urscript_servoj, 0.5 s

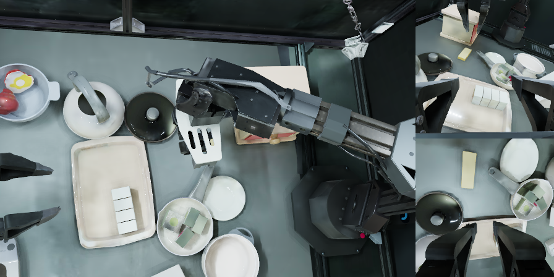R joints -26 10 4 8 82 145, 132 -105 140, -18 -3 -98, -97 -14 18, 21. L joints 6 -27 67 -8 -23 -11, 50 120 177, 15 -94 -30, -93 -23 28, 62. Camera 1 -1 774, 21 -22 -95, -5 -97 22
servoj([-0.4522, 0.1688, 0.0660, 0.1481, 1.4247, 2.5380]) # right
rq_move(167) # right
servoj([0.1130, -0.4707, 1.1643, -0.1369, -0.3959, -0.1885]) # left
rq_move(0) # left

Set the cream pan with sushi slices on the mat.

servoj([-0.4597, 0.1693, 0.0491, 0.1415, 1.4319, 2.5411]) # right
rq_move(165) # right
